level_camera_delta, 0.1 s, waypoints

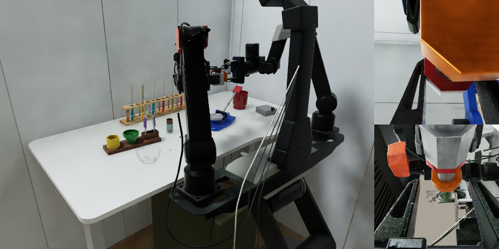R 152 235 1081, -74 0 -67, 5 100 -6, 48. L 107 238 1082, 71 2 71, 4 100 -7, 42. Camera 501, 0 39 92, 100 0 0

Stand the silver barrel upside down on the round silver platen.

R496501496501500500499 L500500500500500500488
